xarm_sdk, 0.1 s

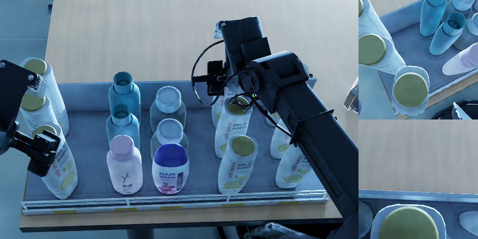R 528 -137 174, 60 4 -80, 7 -100 0, 40. L 351 200 265, 54 -26 -80, -45 -89 -1, 84. Camera 5 1 872, 52 -4 -85, -1 -100 4
right.set_servo_cartesian([527.5, -136.5, 174.3, 179.7, -37.2, 4.2])
right.set_gripper_position(402)
left.set_servo_cartesian([351.0, 200.4, 265.3, -179.4, -37.0, -27.0])
left.set_gripper_position(839)

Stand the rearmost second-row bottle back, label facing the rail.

right.set_servo_cartesian([532.2, -136.9, 177.8, 179.7, -39.6, 3.6])
right.set_gripper_position(0)
left.set_servo_cartesian([348.0, 201.3, 259.3, -179.9, -35.6, -26.7])
left.set_gripper_position(850)
